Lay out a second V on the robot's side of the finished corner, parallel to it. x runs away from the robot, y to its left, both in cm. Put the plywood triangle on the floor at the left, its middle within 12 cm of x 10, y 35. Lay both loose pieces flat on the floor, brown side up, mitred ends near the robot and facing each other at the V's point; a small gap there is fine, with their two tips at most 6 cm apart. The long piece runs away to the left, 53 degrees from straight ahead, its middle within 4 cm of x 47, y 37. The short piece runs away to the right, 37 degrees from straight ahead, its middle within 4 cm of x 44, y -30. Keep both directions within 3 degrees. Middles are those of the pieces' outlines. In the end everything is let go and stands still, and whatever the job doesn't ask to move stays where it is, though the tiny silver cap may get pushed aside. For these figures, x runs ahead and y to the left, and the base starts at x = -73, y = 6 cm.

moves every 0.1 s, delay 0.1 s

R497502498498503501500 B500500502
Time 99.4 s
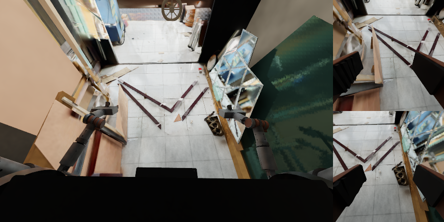C557 R617691376501566575600500499072e619646245 L394689383504567574600497498072e383645251 E500558

R496504497496506502500 L500503498
R489508494492512504500 L500503498
R484511492489517505500 L500502499
R476513491487520506500
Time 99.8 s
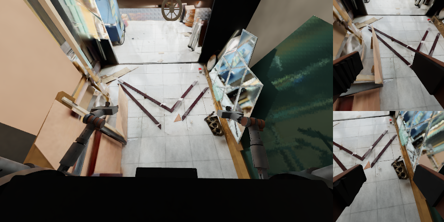C557 R614696373510575565598502483072e604646249 L394689383504567574600497498072e383645251 E500558

R475515489485523507500
R472515489484524508500
R472515489485523507500
R474513491487521506500e477487531
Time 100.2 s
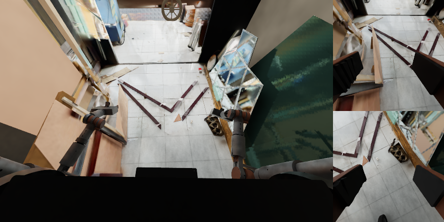C557 R604703367521589540586502449072e581641261 L394689383504567574600497498072e383645251 E500558

R477512491487519506500e494490529
R488507496491512503500
R492504499495508502500
R496502499498504502500e506501505
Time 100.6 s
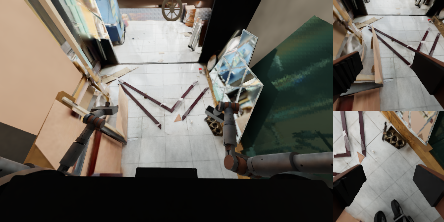C557 R597707365523595523574499433072e576637270 L394689383504567574600497498072e383645251 E500558

Re509503500
R503501500
hold
hold
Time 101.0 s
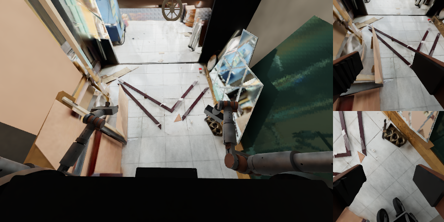C557 R596706365521595523574500433072e577637271 L394689383504567574600497498072e383645252 E500558

B505500496
B510500492
B515500489
B518500487
B519501486
B519501486
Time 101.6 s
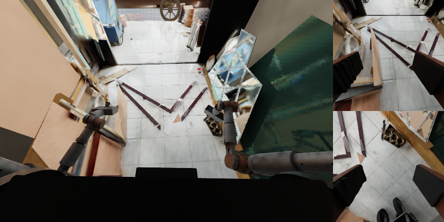C557 R596706365521595523574500432072e577637271 L394689383504567574600497498072e383645251 E500558

B519501486
B519501486
B519501486
B519501486
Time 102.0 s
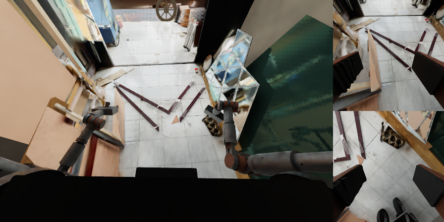C557 R596706365521595523574500432072e577637271 L394689383504567574600497498072e383645251 E500558

B519501485
B519501485
B519501485
B519500486
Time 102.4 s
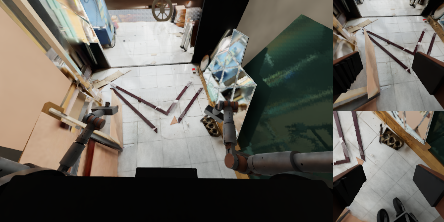C557 R596706365521595523574500432072e577637271 L394689383504567574600497498072e383645251 E500558

B520500486
B520500486
B520500486
B520500485
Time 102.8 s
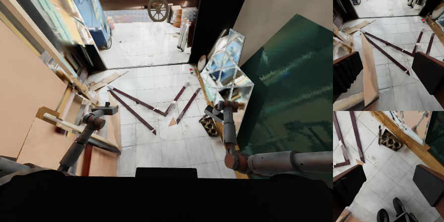C557 R596706365521595523574500432072e577637271 L394689383504567574600497498072e383645251 E500558

B519499485
B519499486
B519499486
B519499486
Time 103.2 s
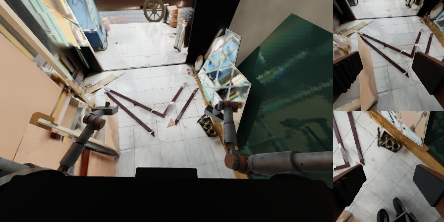C557 R596706365521595523574500432072e577637271 L394689383504567574600497498072e383645251 E500558

B520499485
B520499485
B520499485
B520499485
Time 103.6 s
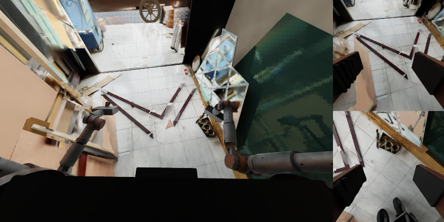C557 R596706365521595523574500432072e577637271 L394689383504567574600497498072e383645251 E500558

B519499485
B519499486
B519499486
B519499486
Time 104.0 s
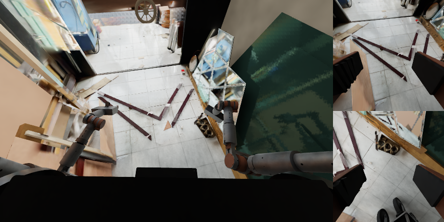C557 R596706365521595523574500432072e577637271 L394689383504567574600497498072e383645251 E500558

B520499485
B520499485
B520499486
B520499485
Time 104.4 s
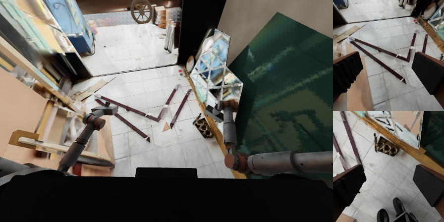C557 R596706365521595523574500432072e577637271 L394689383504567574600497498072e383645251 E500558

B519500486
B519500486
B519500486
B520499485
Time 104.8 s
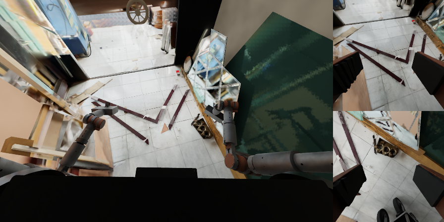C557 R596706365521595523574500432072e577637271 L394689383504567574600497498072e383645251 E500558

B520499485
B520499485
B520499485
B519499485
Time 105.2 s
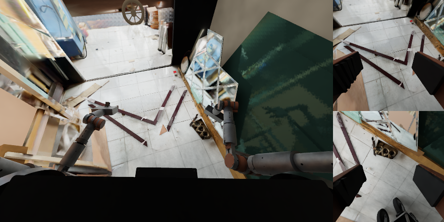C557 R596706365521595523574500432072e577637271 L394689383504567574600497498072e383645251 E500558

B519499486
B519499486
B520499486
B520499485
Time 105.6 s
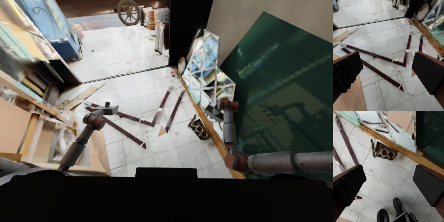C557 R596706365521595523574500432072e577637271 L394689383504567574600497498072e383645251 E500558

B520499485
B520499486
B520499485
B520500486
